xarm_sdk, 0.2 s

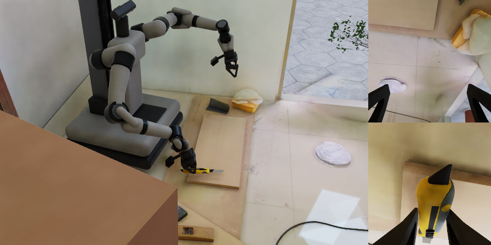R 401 -173 70, 32 14 -94, -39 92 1, 32. L 448 368 348, 30 9 -95, -28 96 1, 89. Camera 843 -1511 1309, -28 77 -56, 94 34 0
right.set_servo_cartesian([400.8, -173.2, 70.2, 179.3, 20.3, -157.5])
right.set_gripper_position(305)
left.set_servo_cartesian([447.9, 368.2, 348.1, 179.6, 18.4, -164.0])
left.set_gripper_position(844)

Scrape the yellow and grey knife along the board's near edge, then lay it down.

right.set_servo_cartesian([390.8, -148.8, 60.0, 179.3, 20.3, -155.0])
right.set_gripper_position(0)
